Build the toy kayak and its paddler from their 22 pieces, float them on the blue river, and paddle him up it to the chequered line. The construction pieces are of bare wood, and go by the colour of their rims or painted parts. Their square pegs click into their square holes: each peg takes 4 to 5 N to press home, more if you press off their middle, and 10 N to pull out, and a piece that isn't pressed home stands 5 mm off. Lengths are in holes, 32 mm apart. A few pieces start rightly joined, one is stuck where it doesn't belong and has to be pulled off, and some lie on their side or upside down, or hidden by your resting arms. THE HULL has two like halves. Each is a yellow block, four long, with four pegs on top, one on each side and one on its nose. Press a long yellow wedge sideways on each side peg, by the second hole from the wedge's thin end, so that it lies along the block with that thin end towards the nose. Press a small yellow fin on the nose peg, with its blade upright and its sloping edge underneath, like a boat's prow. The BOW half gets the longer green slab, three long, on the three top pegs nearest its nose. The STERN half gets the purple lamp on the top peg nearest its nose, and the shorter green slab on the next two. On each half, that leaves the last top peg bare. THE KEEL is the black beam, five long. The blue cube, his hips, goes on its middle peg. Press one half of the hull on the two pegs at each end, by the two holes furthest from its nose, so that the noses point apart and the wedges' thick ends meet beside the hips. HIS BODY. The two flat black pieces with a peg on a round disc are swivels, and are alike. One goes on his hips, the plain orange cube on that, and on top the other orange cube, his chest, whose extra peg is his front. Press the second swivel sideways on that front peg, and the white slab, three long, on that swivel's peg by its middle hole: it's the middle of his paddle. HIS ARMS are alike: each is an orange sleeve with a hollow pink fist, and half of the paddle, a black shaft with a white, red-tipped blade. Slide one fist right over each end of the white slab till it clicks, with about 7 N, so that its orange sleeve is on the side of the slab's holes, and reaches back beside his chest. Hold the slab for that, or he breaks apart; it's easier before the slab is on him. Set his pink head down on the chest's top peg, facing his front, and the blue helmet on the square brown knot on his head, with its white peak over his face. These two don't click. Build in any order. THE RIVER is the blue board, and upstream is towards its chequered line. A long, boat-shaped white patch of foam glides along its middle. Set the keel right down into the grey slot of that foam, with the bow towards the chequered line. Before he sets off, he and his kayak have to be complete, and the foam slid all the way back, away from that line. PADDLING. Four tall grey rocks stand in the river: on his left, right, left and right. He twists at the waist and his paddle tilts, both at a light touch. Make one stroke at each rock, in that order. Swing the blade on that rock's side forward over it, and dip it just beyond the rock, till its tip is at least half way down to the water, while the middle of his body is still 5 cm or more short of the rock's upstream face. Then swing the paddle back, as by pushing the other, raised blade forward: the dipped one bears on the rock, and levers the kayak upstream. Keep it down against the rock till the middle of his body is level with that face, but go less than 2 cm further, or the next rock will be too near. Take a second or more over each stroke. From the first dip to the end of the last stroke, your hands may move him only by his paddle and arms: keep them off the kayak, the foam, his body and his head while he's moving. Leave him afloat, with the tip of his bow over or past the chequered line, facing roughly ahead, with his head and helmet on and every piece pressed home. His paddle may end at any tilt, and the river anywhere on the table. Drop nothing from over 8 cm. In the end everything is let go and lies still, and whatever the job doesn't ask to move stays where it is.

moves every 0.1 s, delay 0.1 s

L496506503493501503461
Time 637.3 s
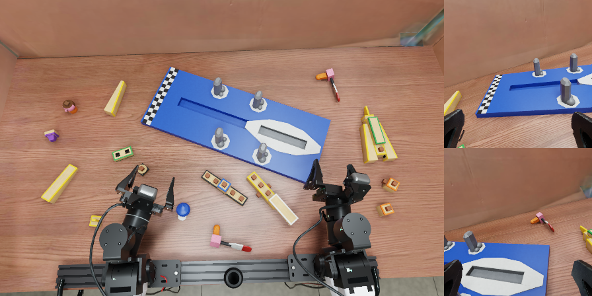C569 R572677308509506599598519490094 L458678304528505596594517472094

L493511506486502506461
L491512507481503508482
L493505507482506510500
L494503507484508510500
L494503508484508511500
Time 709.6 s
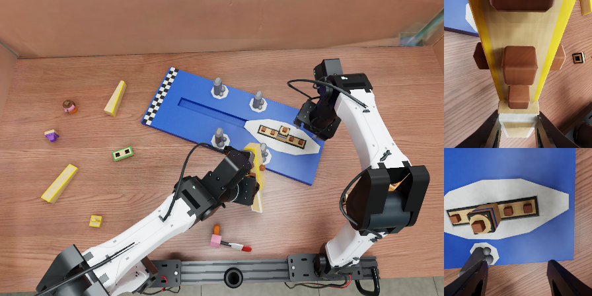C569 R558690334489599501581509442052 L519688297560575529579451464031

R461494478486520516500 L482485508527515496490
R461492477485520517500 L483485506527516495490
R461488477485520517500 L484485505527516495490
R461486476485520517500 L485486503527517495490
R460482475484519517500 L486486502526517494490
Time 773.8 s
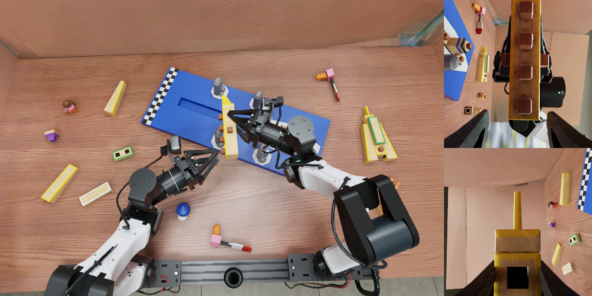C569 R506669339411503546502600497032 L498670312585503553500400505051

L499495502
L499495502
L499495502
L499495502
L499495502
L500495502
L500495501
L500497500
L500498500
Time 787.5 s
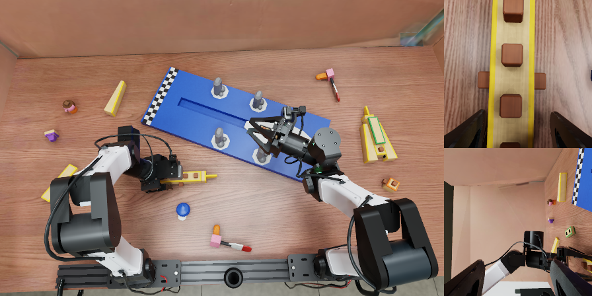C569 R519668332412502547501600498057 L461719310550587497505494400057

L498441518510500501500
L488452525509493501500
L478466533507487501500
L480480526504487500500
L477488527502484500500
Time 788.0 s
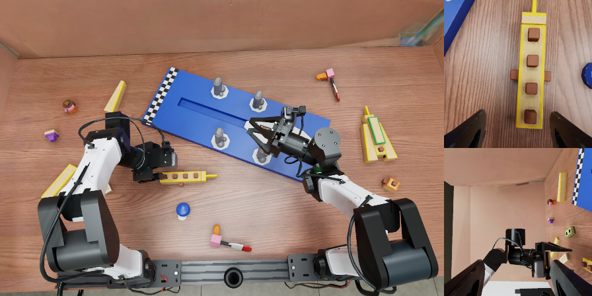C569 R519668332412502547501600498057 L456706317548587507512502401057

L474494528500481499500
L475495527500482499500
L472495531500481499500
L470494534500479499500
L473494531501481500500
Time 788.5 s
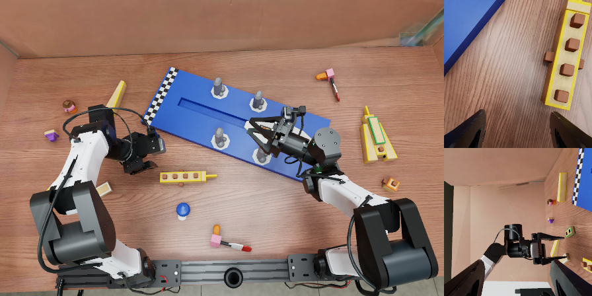C569 R519668332412502547501600498057 L447706326547587515531500405057

L472494530500480499500
L469495532500478499500
L471496530500480500500
L470496530499479500500
L468495533500478500500
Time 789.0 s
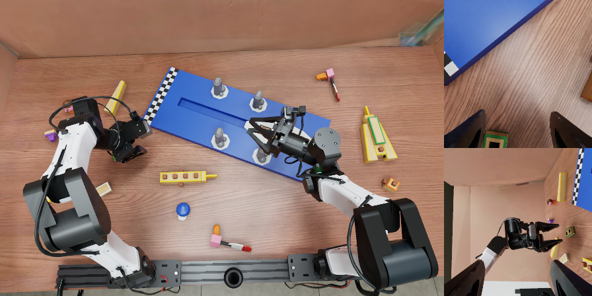C569 R519668332412502547501600498057 L437706337543586526553499415057

L469495529500480501500
L467496528499479501500
L464496531499477501500
L467496529499480501500
L465497528499478501500
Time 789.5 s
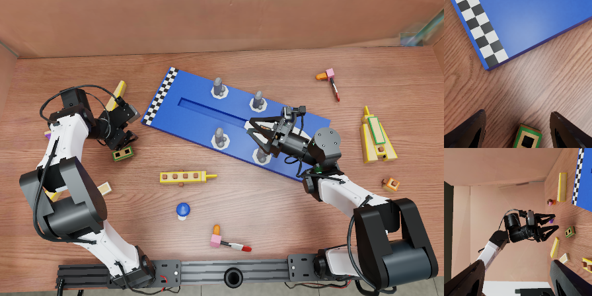C569 R519668332412502547501600498057 L428707347537586534569498428057

L463497531499477501500
L466496527499479501500
L464497528499478501500
L462496531500477501500
L465496528500479501500
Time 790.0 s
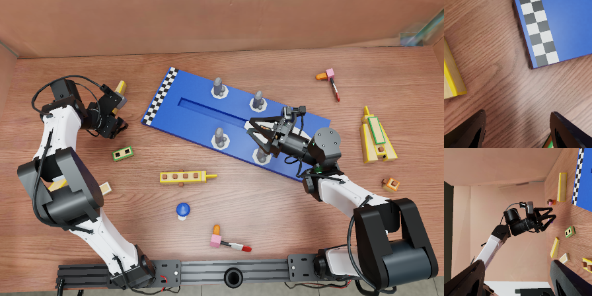C569 R519668332412502547501600498057 L418707357529587540583498444057

L464497527499478501500
L463496527499477501500
L465496525499478501500
L468497513499482501500
L471496504499486502500
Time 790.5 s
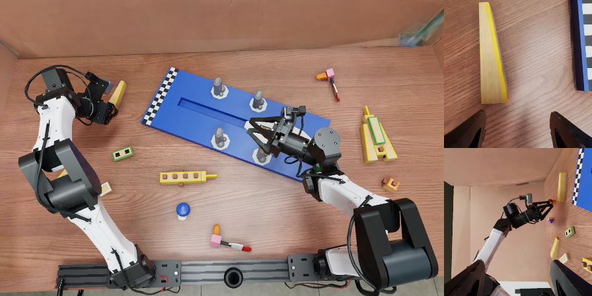C569 R519668332412502547501600498057 L408708366521587544593497463057

L477501503500490502500
L483505505500493502500
L489508507500494502500
L491508507500495502500
L492506507501495502500
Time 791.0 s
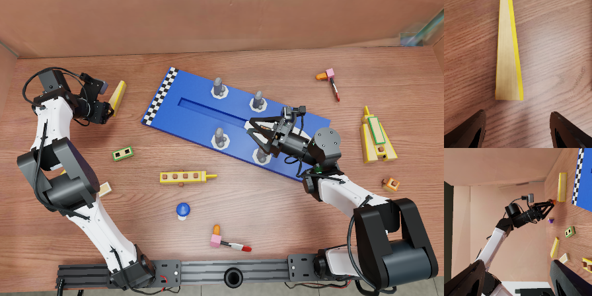C569 R519668332412502547501600498057 L405711367518587545595497468057

L494506506500496502500
L495509504499496501500
L496511503499496501500
L495508503499496501500
L496505501499496501500
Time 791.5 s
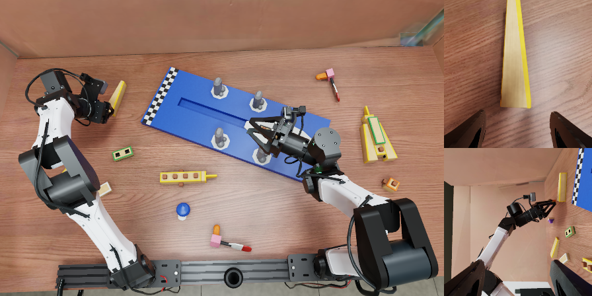C569 R519668332412502547501600498057 L404713368517587547595497469057

L496504500499496501500
L496504500499497501500
L496504499498497501500
L496504499498497501500
L496503500498497502500
L496503500498497501500
L496503500499497501500
L496503500499497501500
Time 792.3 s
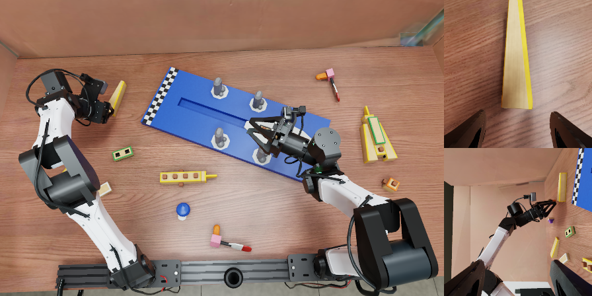C569 R519668332412502547501600498057 L404713368517587546595497470057

L496502500499497501500
L496502500499497501500
L496502500499497501500
L496502500499497501500
L496502500499497501500
L497502500499497501500
L497502500
L498502500
hold
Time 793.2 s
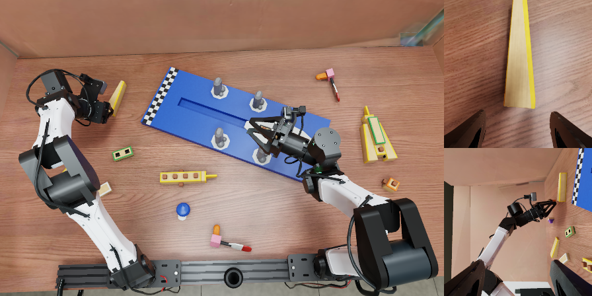C569 R519668332412502547501600498057 L403713368516587546596498472057

hold
L501507504
L503512506
L505515507499499500500
L506511507
L505507505
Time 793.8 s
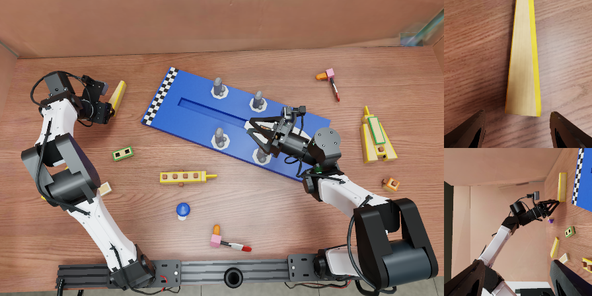C569 R519668332412502547501600498057 L404718370515588546596498473057

L503506504
L502506503
L503508501
L503511500
L504510499
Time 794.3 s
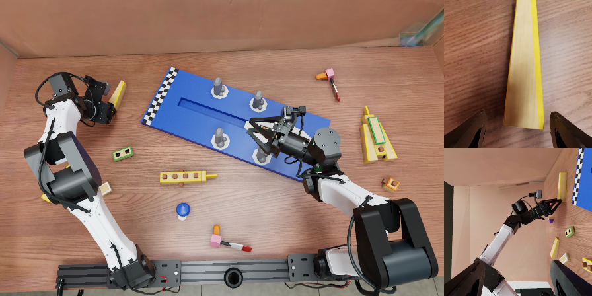C569 R519668332412502547501600498057 L403720371514587547596498474057

L504507500
L504503500
L503501500
L503501500
L503501500
L503501501
L503501500
L503501500
L503501501
L503501500
L503501501
L503501500
L503501500
L503500501
L503501500
L503500501
L503500501
L503501501
L503500501
L503500501
L503500501
L503500501
L503500501
L503500501
L502500500
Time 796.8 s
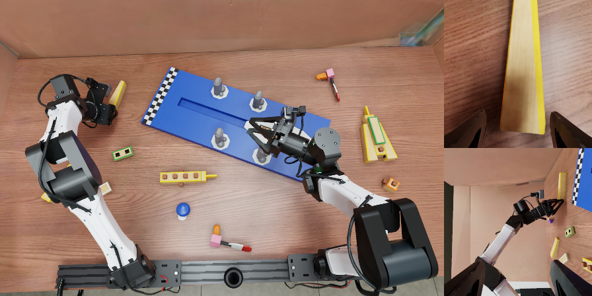C569 R519668332412502547501600498057 L404722371515588546596498473057

hold
hold
hold
L500500500499500500461
L500500500499500500461
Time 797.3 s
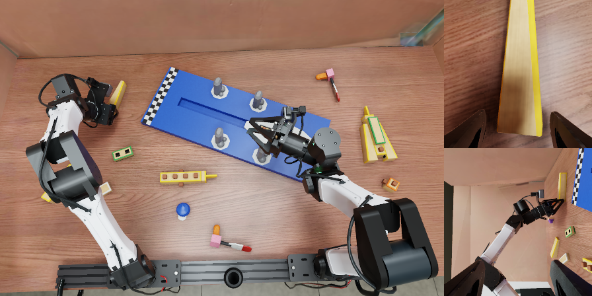C569 R519668332412502547501600498057 L404722371515588546596498473037

L500500500500500501481
L500500501500500501487
L500500500500500500487
L500500500500500501487
L500481500
L500462500
L504445492501503501490
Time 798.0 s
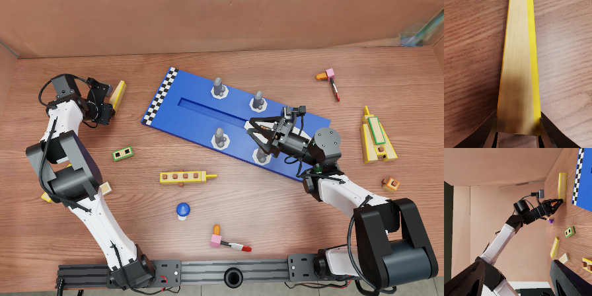C569 R519668332412502547501600498057 L405721369516589543596496474032

L506433487504506502490
L511425477508511503490
L516422468511515504490
L520436463510516502490
L520451464508517501490
